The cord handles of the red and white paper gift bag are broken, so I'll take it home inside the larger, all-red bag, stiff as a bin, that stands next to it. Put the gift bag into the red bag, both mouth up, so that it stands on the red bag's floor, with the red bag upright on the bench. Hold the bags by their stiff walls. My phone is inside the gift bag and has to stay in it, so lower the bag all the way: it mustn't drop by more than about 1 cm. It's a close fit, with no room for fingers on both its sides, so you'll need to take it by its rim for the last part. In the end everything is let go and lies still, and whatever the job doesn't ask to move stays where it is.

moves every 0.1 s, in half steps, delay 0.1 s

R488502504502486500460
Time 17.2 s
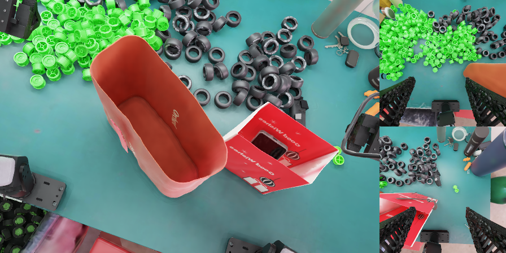C571 R603633293513589544596501471094 L433633345516589544596497471094

R475504508502472498460
R462504514504456497474
R452504518506446497495
R445504521508440499500
R441504522508438499500
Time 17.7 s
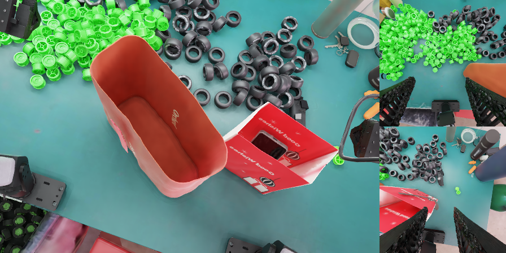C571 R599634295505589545600499490050 L433633345516589544596497471094

R439502520508436499500
R439502522508434497500
R439506520504434497500
R439512520502436498500
R440514518498436500500
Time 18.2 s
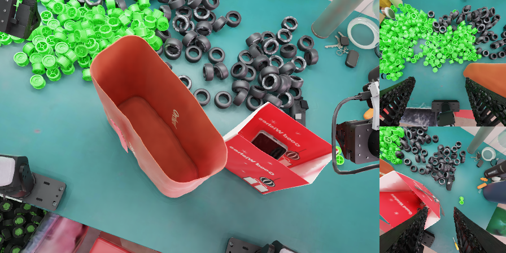C571 R590635299492588546596496526050 L433633345516589544596497471094

R441512514498438500500
R452508506498452502500
R454502502498458502500
R457496499498462502500
R457498499498464502500
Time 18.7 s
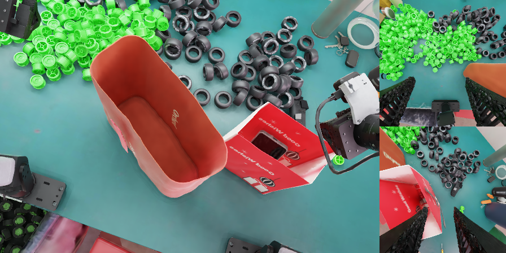C571 R583638302482590541585494552050 L433633345516589544596497471094

R461498498496470503500
R463498496496472503500
R465496496496472503500
R467498495494472503500
R469496495495476505500
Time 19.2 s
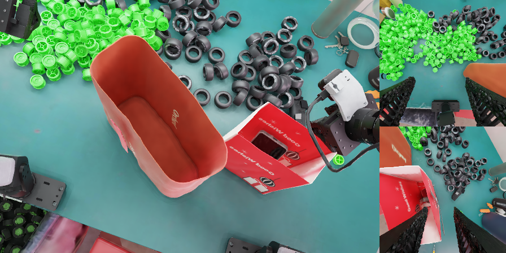C571 R580640304478590537577492564050 L433633345516589544596497471094

R472496492495482505500
R478494489497488507500
R480492489497492507500
R480492489497494507500
R480492489497494507500
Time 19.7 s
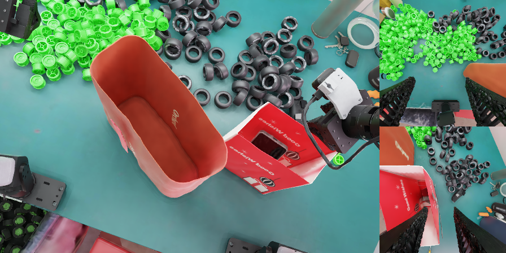C571 R579640304477591535573492568050 L433633345516589544596497471094

R480492489497494507500
R482490489497494507500
R482492489497494507500
R482490489497494507500
R482492489497494507500
R482492489497494507500
R482492491497494507500
R482492491497494507500
R482492491497494507500
R482492491497494507500
R482492491497494507500
R484494490499496506500
R488496492499496506500
R493498495
R495498497
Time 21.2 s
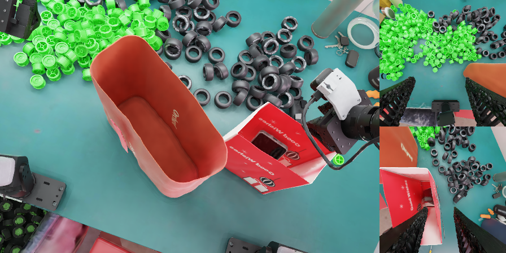C571 R577639303474591533572495570050 L433633345516589544596497471094

R497498496
hold
hold
hold
hold
R503526491498490500487
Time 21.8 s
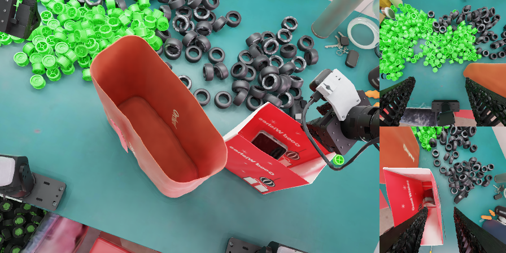C571 R576639303473591533571495570050 L433633345516589544596497471094

R504546485494482503487
R503552483494480503493
R508552487496480503500
R507544493500482502500
R508542497500484500500
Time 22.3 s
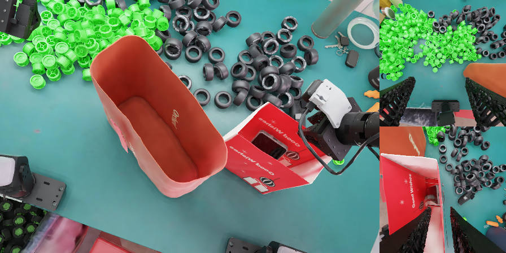C571 R576647300468591525563501578038 L433633345516589544596497471094

R508536499502486500500
R507528503504490499500
R509528503502492500500
R507528503502494500500
R508528501500494502500
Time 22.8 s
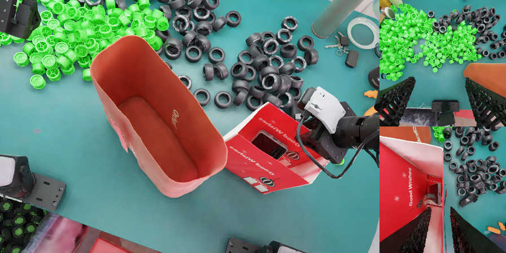C571 R576651299466591522557501582038 L433633345516589544596497471094

R508532501500494502500
R508530501500494502500
R506528501
R505522503
R505518503
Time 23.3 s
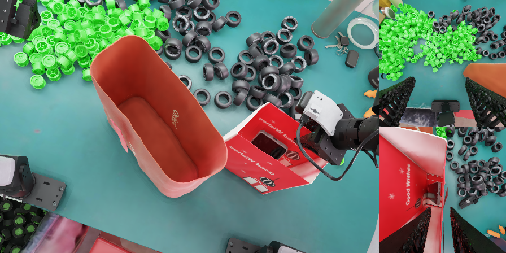C571 R577653299465591522554501584038 L433633345516589544596497471094

R505518503
R504518501
R504518501
R504518501
R504518501
R504518501
R504514501
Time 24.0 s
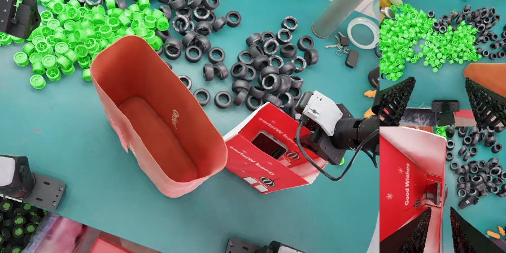C571 R577655299464591521553501585038 L433633345516589544596497471094

R504508501
R502504502
hold
hold
R500502498498500500462
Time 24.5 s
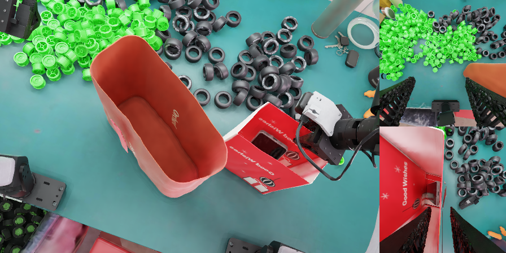C571 R577655299464591522554501584038 L433633345516589544596497471094

R500502498498500500462
R500502498498500500485
hold
hold
hold
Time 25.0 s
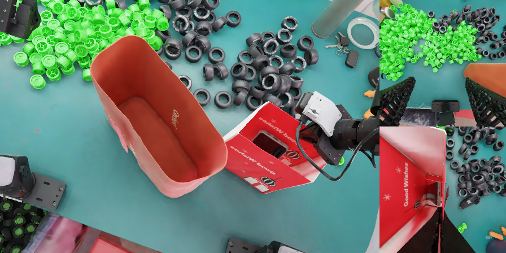C571 R577655299464591521554502584003 L433633345516589544596497471094

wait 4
R500478500502504498498
R498454498504510497498
R493420495508516497498
R488388492513524496498
R477354486522532498498
R460340476529536503498
R450332466536536506498
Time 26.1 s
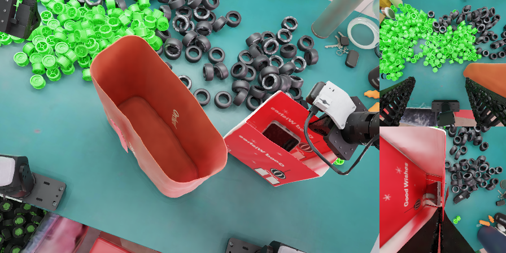C571 R579642302473592530562492578003 L433633345516589544596497471094

R453368461532528509498
R455366459536528508498
R457362461540528510498
R454342465550530508498
R463362472548526508498
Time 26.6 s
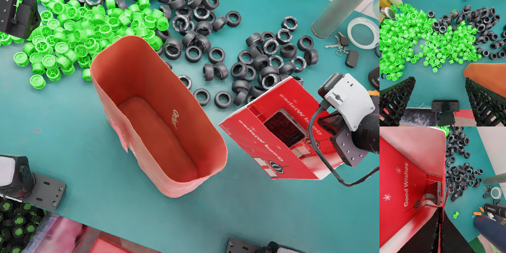C571 R574624298479587544572483568003 L433633345516589544596497471094

R462356464553526511498
R463352460555526513498
R460336456561526516498
R468362457553522515498
R469358446556522519498
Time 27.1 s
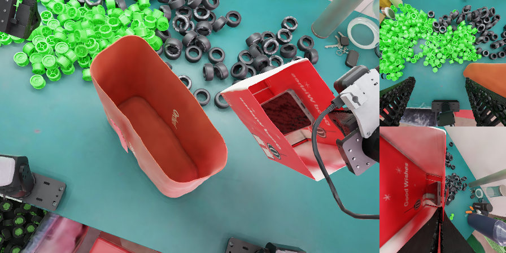C571 R568606294482576563578472556003 L433633345516589544596497471094

R469356438555522525498
R466340433562522530498
R476366439553518528498
R477374433550516532498
R478372429549514536498
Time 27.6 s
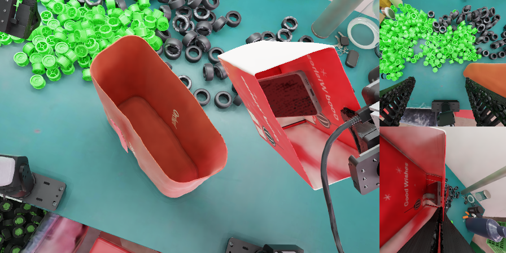C571 R562591289481561577584469545003 L433633345516589544596497471094

R471362422552510544498
R466362417549504553498
R460390419536496557498
R461404425528490556498
R459426434517486552498
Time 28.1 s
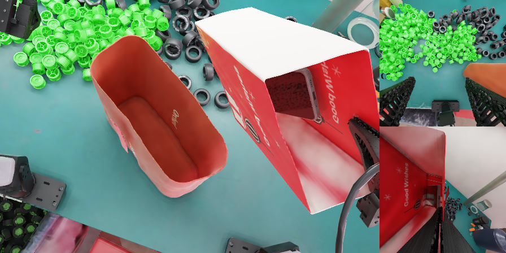C571 R552575280465542584586479546003 L433633345516589544596497471094

R464434441512486547498
R473442450511488541498
R489446457510494535498
R497452458509496531498
R495452460509494529498
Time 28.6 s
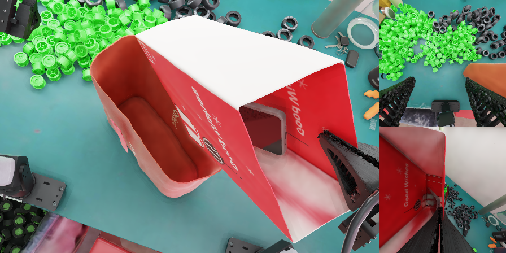C571 R542573275450539577581489558003 L433633345516589544596497471094

R499452460509496529498
R508452462511500529498
R509454458509498527498
R514454463509500527498
R514446461513500528498
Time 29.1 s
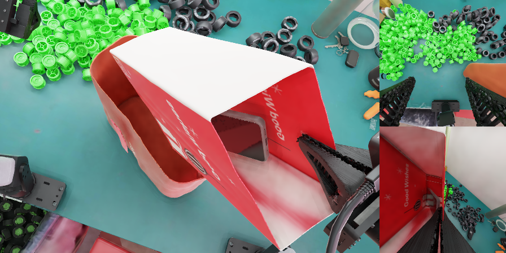C571 R537573275445539574577492563003 L433633345516589544596497471094

R509456456509496527498
R513458457508498525498
R522450460511502527498
R528446461513504528498
R528446461513504528498
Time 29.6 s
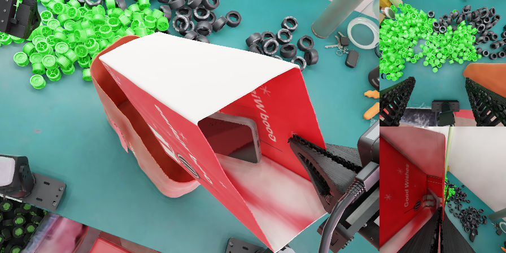C571 R535573274442540571575493565003 L433633345516589544596497471094

R526450463511504527498
R526450461513504526498
R526450461513504526498
R528450463513504526498
R530446462513506528498
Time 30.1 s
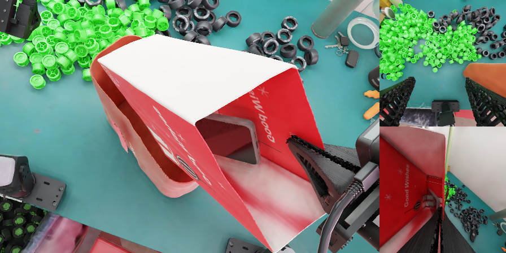C571 R534575275442542570575493566003 L433633345516589544596497471094

R532442460515506528498
R530442459515504528498
R532442460515506528498
R532444462515506528498
R530446462514506526498
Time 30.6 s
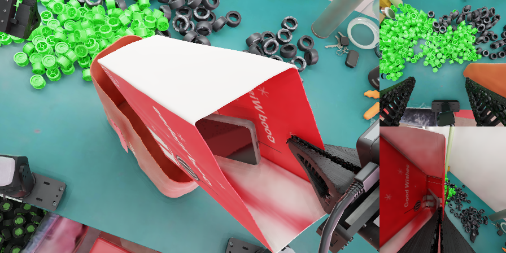C571 R535574274442541570575493566003 L433633345516589544596497471094

R530446462513506526498
R530444461515506528498
R530446462514506526498
R531452464512506524498
R533446466513508526498
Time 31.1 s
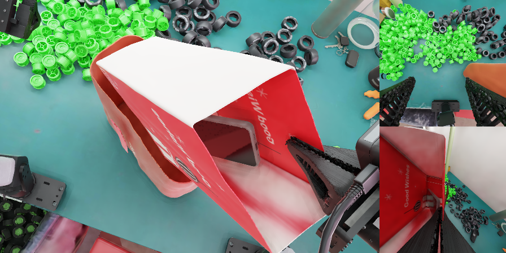C571 R534574274441541570575493566003 L433633345516589544596497471094

R533446466513508526498
R531448464513506526498
R533456464510506525498
R531460466510506523498
R531458464510506523498
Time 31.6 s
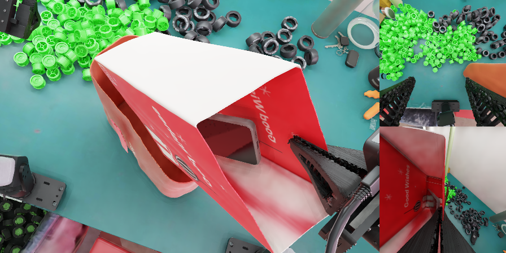C571 R534574274442541570575494566003 L433633345516589544596497471094

R530448461514506526498
R532442458515506528498
R534442462515506528498
R536440463515508528498
R533446464514506526498
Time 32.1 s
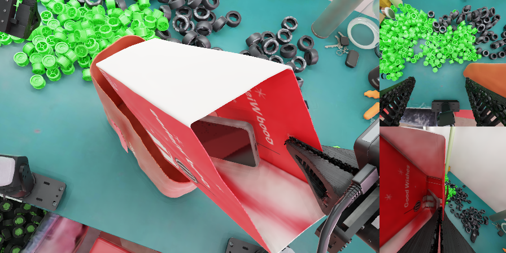C571 R535573274441540571575494566003 L433633345516589544596497471094

R529452465512506524498
R529458467510506523498
R531456466510506523498
R531454466510506525498
R531454464512506524498
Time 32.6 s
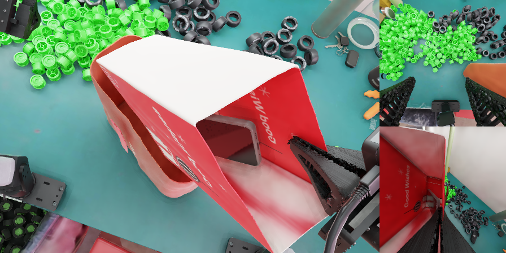C571 R535573274441539571575494566003 L433633345516589544596497471094

R529456465510504523498
R529456465510506523498
R530448462514506526498
R530454462512504522498
R533456464510506525498
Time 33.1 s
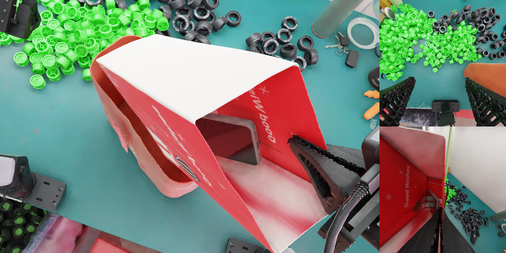C571 R534574274441541570575494566003 L433633345516589544596497471094

R533446464514506526498
R530450461514504524498
R528450461514504524498
R528450461514504524498
R530448461514506524498
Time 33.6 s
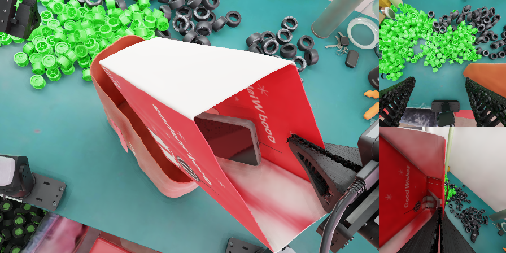C571 R534574275442541570575494566003 L433633345516589544596497471094

R532446460514506526498
R534444462514506526498
R535448466513508526498
R532448462513506526498
R530456462512504524498
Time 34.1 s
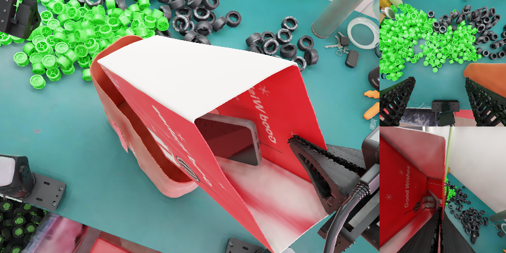C571 R534573274441539571575494566003 L433633345516589544596497471094

R531456464510506523498
R528452463512504524498
R528440463517504528498
R532450462512506524498
R530452462512504524498
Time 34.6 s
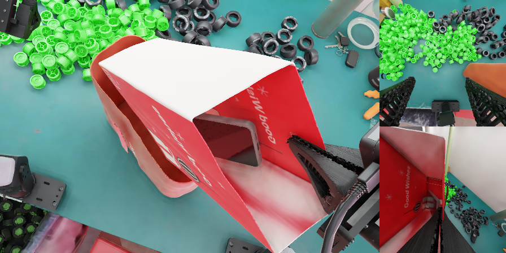C571 R534574274442540570575494566003 L433633345516589544596497471094

R530450461514504524498
R528454463512504524498
R528454461512504522498
R530446462514506524498
R532442460516506526498
